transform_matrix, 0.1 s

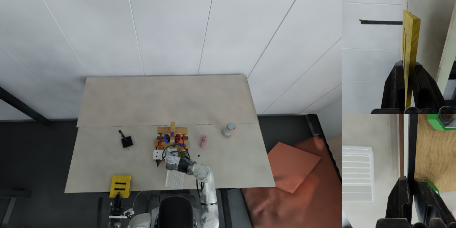R 303 16 103, 12 -2 -99, 99 -1 12, 5. L 112 291 42, 100 1 -2, -2 -1 -100, 5. Camera 78 22 1104, 44 1 -90, 3 -100 1
right matrix: 0.016 0.992 0.125 0.303 1.000 -0.014 -0.018 0.016 -0.016 0.125 -0.992 0.103; gripper: 0.005
left matrix: 0.009 -0.016 1.000 0.112 -1.000 -0.012 0.009 0.291 0.012 -1.000 -0.016 0.042; gripper: 0.005

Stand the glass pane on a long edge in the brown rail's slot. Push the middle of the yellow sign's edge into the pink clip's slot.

right matrix: 0.012 0.993 0.120 0.302 1.000 -0.010 -0.016 0.017 -0.015 0.121 -0.993 0.101; gripper: 0.000
left matrix: 0.009 -0.015 1.000 0.112 -1.000 -0.013 0.008 0.291 0.013 -1.000 -0.015 0.042; gripper: 0.000
